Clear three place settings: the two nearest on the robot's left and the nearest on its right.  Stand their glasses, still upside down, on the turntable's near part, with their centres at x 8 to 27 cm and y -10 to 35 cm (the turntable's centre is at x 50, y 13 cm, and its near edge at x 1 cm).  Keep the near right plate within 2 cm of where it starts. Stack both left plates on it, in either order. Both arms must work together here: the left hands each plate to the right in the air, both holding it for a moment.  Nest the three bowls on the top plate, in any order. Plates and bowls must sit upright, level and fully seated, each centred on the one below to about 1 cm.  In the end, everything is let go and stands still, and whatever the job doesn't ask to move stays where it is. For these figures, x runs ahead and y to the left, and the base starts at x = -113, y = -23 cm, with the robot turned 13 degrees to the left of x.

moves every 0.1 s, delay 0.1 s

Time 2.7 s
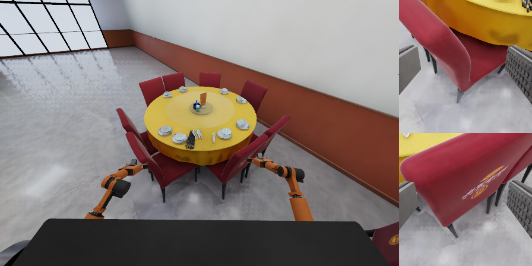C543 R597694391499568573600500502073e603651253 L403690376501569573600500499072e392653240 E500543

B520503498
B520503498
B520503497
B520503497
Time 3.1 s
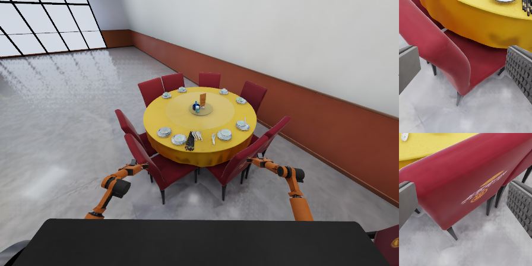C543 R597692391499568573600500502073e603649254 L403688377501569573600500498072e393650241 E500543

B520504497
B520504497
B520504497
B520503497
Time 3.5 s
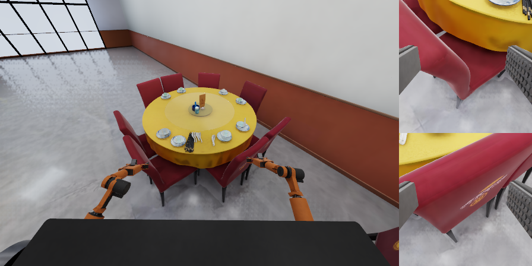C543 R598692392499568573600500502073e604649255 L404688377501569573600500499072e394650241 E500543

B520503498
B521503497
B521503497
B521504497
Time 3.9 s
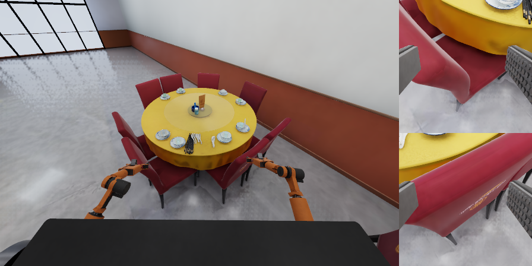C543 R596691389499568573600500502073e603647252 L403686374501569573600500499072e392649238 E500543

B520504497
B520504498
B520503498
B520503497
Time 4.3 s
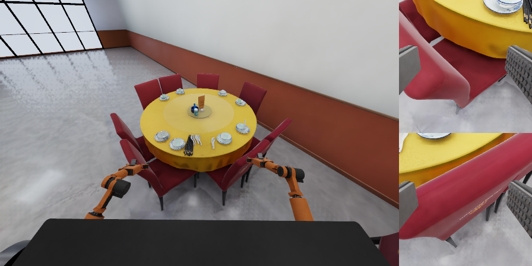C543 R597693390499568573600500502073e604649253 L404688375501569573600500499072e394651239 E500543

B520503497
B520503497
B520504497
B520504497
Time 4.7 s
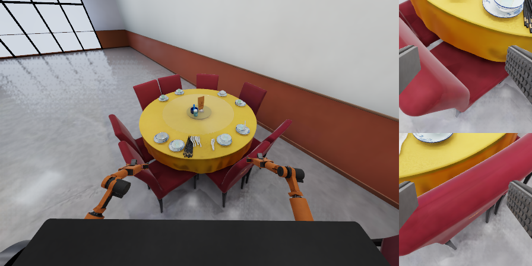C543 R596693391499568573600500502073e602650253 L403689376502569573600500498072e392651241 E500543

B520504497
B520503498
B520503498
B520503497
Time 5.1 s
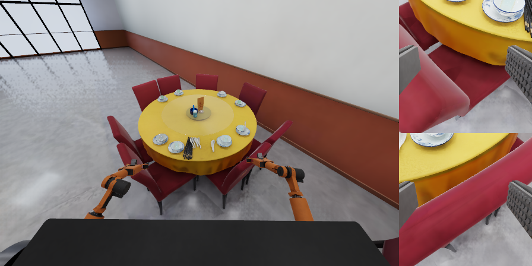C543 R595695389499568573600500502073e601652251 L401691373501569573600500499072e391653238 E500543

B520503497
B520504497
B520504497
B520504497
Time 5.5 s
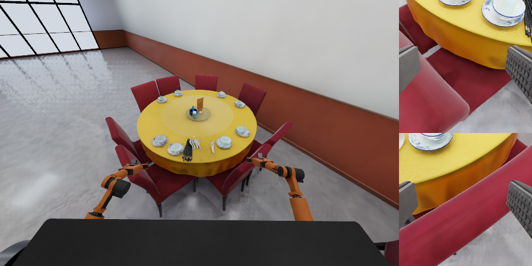C543 R597694391499568573600500502073e603650254 L404690377501569573600500498072e393652241 E500543

B520503497
B520503497
B520503498
B520503498
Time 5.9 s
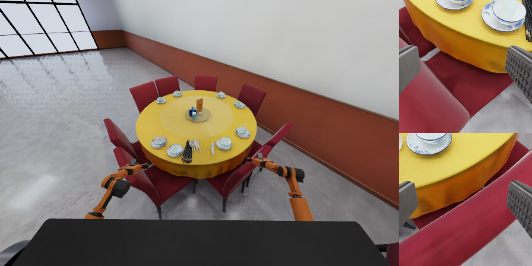C543 R597692394498568573600500503073e605648256 L404687376500569573600500500072e395650241 E500543

B521504498
B521504497
B521504497
B520503497
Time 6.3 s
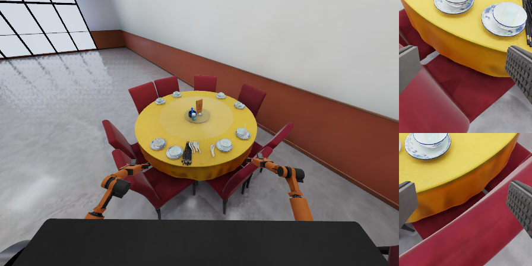C544 R600695392498568573600500502073e606652254 L406691376501569573600500499072e396653240 E500543

B520503497
B520503497
B520503497
B520504497
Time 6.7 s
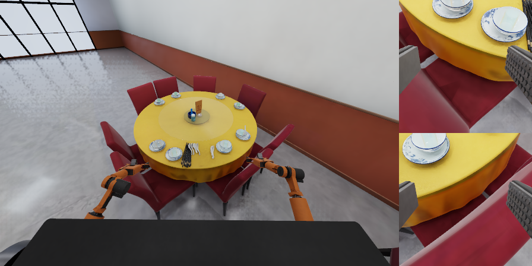C543 R598695391498568573600500502073e605651253 L405691375501569573600500499072e394653239 E500543

B520504497
B520504498
B520503498
B520503497
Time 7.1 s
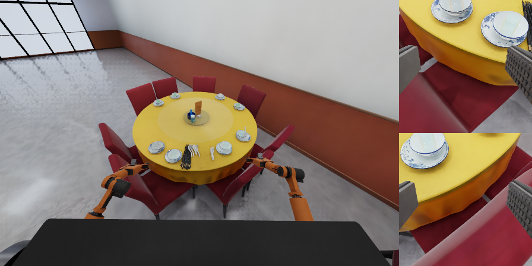C543 R596692393499568573600500502073e601649256 L402688379502569573600500498072e391651244 E500543

B520503497
B520503497
B520504497
B520504497
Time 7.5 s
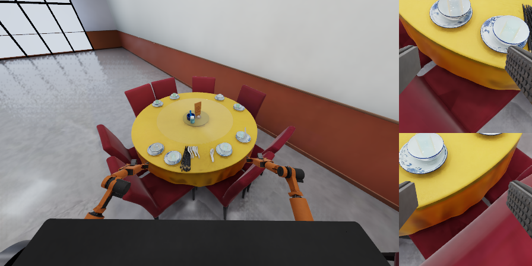C544 R596694390499568573600500502073e602651252 L403690375501569573600500498072e392652240 E500543

B520504497
B520503498
B520503497
B520503497
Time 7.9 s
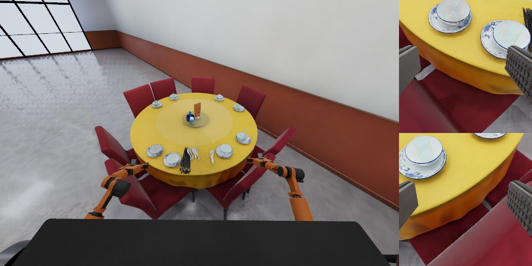C543 R597692393499568573600500501073e603648255 L404687379502569573600500498072e392650244 E500543

B520503497
B520504497
B520504498
B520504498
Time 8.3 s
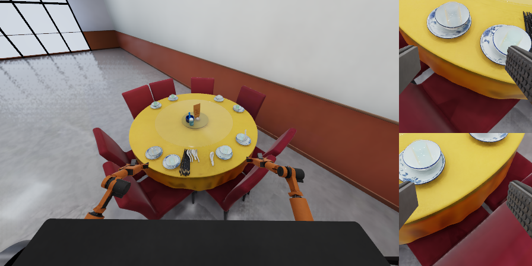C544 R600694390499568573600500502073e605651252 L406690376502569573600500498072e395652240 E500543

B520503497
B520503497
B520503497
B520503497
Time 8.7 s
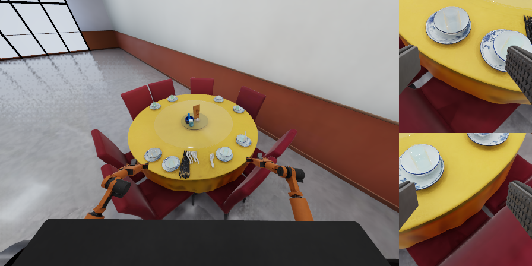C544 R597693392499568573600500502073e603650255 L403689377501569573600500499072e393652242 E500543

B520503497
B520504497
B520504498
B520504497
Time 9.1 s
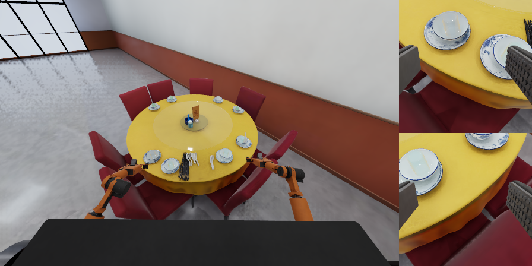C543 R597694392498568573600500503073e605650255 L404690376501569573600500499072e394652240 E500543

B521503497
B521503497
B521503497
B520503498
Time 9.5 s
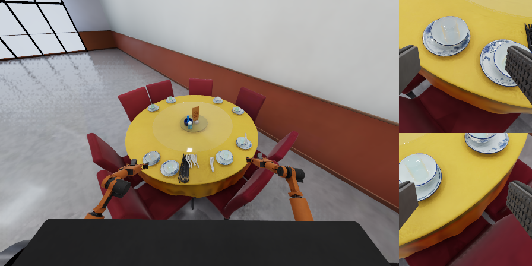C543 R595688388498568573600500503073e602645251 L402684372501569573600500499072e392647236 E500543

B520503498
B520503497
B520503497
B520503497
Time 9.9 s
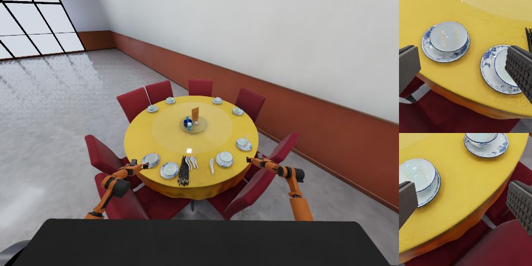C543 R599693394498568573600500503073e607650256 L406689378501569573600500499072e396651242 E500543

B520503497
B520503497
B520503498
B520503498
